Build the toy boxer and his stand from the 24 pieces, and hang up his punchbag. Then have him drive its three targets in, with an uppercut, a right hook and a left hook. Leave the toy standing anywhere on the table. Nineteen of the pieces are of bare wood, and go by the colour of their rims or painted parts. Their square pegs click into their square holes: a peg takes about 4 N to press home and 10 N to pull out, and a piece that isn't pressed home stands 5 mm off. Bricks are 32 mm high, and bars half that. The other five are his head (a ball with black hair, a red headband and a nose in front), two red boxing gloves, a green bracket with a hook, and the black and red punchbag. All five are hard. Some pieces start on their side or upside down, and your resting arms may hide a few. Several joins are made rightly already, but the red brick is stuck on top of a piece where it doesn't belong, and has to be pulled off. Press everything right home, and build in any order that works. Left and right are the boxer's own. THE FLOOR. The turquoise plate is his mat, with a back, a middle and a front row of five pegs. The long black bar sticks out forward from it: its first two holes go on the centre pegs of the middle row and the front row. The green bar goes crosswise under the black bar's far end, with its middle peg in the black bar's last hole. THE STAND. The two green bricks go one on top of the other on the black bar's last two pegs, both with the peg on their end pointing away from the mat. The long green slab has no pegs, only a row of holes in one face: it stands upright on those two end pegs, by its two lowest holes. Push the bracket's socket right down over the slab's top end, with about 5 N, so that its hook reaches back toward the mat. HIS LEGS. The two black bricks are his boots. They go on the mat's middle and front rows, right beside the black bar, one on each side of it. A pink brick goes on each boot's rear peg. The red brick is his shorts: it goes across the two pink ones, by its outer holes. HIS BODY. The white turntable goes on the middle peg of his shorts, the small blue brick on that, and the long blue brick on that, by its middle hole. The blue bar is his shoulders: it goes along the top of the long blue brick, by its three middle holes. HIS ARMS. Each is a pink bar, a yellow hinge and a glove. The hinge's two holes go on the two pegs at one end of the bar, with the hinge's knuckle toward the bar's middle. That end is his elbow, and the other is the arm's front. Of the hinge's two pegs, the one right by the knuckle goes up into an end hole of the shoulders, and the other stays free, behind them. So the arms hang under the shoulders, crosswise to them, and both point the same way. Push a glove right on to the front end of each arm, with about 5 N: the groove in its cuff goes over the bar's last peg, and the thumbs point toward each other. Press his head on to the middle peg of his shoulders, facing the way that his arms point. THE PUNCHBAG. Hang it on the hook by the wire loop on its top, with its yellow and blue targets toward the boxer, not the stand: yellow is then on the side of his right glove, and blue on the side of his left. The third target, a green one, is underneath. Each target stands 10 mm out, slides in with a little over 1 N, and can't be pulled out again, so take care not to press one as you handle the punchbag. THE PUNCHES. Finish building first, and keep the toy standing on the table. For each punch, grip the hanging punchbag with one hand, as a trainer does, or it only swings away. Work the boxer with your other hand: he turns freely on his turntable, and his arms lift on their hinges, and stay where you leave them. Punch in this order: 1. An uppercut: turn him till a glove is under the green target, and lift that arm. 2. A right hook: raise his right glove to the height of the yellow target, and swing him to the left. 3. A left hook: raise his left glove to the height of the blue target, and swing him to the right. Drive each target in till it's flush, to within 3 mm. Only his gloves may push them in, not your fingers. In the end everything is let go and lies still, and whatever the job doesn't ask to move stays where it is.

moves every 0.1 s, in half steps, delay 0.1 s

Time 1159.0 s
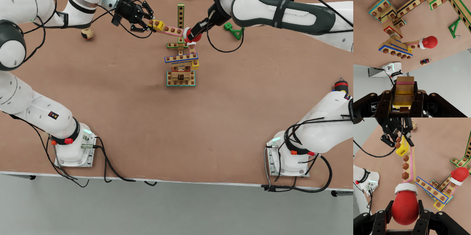C570 R515688404442581500560543568050e636618319 L477702428584548475542471586032e377621345

R504498496
R504498496
R504498496
R504498496
R504498496
R504498496
R504498496
R504498496
R504498496
R504500496
R504502496
R504504498
R504504498
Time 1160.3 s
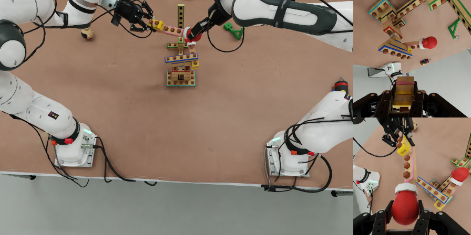C570 R515688404442581500560543568050e637618319 L477702429584548475542471586032e376621345

R504504498
hold
hold
hold
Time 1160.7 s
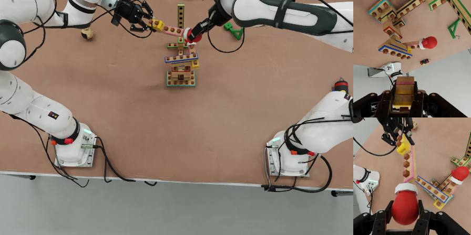C570 R516688403442581500560543568050e637618319 L477702429584548475542471586032e376621345

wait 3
R498504504
R500508506502500498490
R496514508
R494518512502498496490
R490518516
R484518518504496496490
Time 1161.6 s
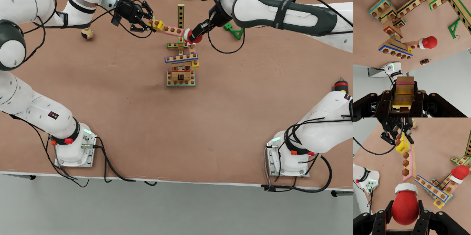C570 R516689403442581500560543567050e637618319 L477702428584548475542472586032e376621345

R482516520504496496490
R480516522504498496490
R480514522
R478512522
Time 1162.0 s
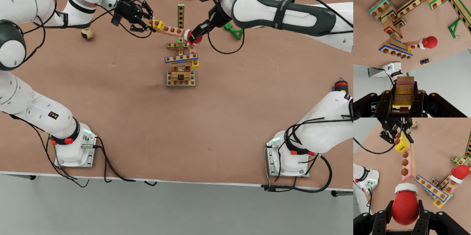C570 R516690403442582499560543568050e637618319 L477702428584548475542472586032e376621345

R478510522
R478510520
R478510520
R478508520
R480508520
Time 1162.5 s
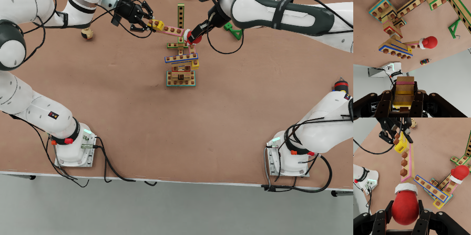C570 R515691404443582500560542568050e636618320 L477702428584548475542472586032e376621345

R484508516
R492506512
R498502506
hold
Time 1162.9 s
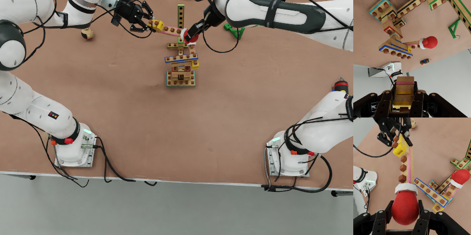C570 R512692406443582500560541569050e633618322 L477702428584548475542471586032e376621345

R506496498
R506496496
R506496496
R506496496
R504496498
R504498498
R504498498
R502498498
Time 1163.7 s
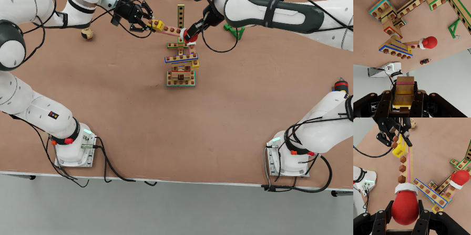C570 R512692406444583500560541569050e632619323 L477702428584548475542471586032e376621345

hold
hold
hold
R500498500
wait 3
R498498500
hold
R498500500
hold
R496500502
hold
R496500502
R494500502
R492502504
R492502504
R490502506
R488504508
R486504508
R484506510
R484506510
R484506510
R484506510
R484506510
R484506510
R484506510
R484506510
R484506510
R488502506
R492498502
R496496500
R498492498
R500492498
R500492498
R500492498
R500492498
R500492498
R500494498
R498494500
R498494500
R498494500
R496494500
R496496500
R496496502
R496496502
R494496502
R494496502
R492498502
R492498504
R490498504
R490500506
R488500506
R486500508
R484502508
R484502508
R484502508
R484502508
R484502508
R484502508
R484504508
R484504508
R484504508
R496500502498502496490
R508494494498504496490
R512492492498502496490
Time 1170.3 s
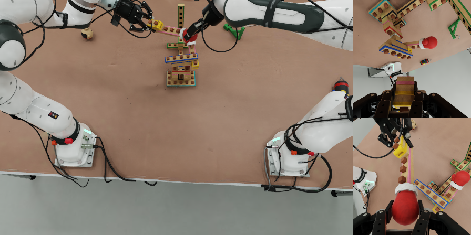C570 R511691406444583501560540569050e632618322 L477703428584548475542471586032e376621345

R516488488
R516488488
R516488490
R516492490 L498502504
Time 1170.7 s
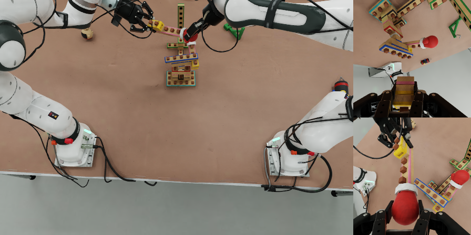C570 R512690406444583501561540569050e632618322 L477702428584548474543471586032e376621345

R516496492 L496502506
R516500492 L496502508
R514500492 L496502508
R514502490 L496502508
R514502490 L496502508
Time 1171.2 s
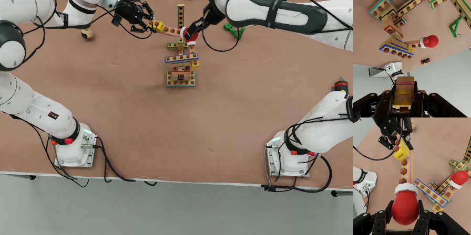C570 R512689406444583501561540569050e633618321 L478702427584548474543471586032e376621345

R512500490 L496502508
R508500492 L496502508
R506502494 L496502506
R504504496 L498502504
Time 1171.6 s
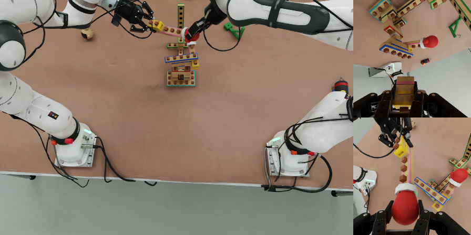C570 R513689405445583500561540568050e634618321 L477702428584548474543471586032e376621345

R502506498
R502504500
hold
hold
